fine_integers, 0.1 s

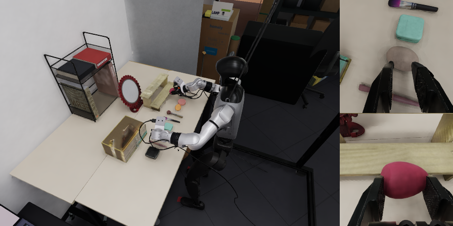R 382 -170 75, 85 -8 -52, -8 -100 2, 41. L 306 190 67, 16 -69 -71, -97 -24 1, 23. Camera -14 859 974, 26 -65 -71, -93 -37 0
38196,-17029,7527,26893,-961,15029,4084,30562,18979,6660,19935,-15569,8148,2328

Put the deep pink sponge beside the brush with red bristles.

36897,-19956,7461,27011,-936,15297,3582,30568,18965,6673,19926,-15569,8143,2350
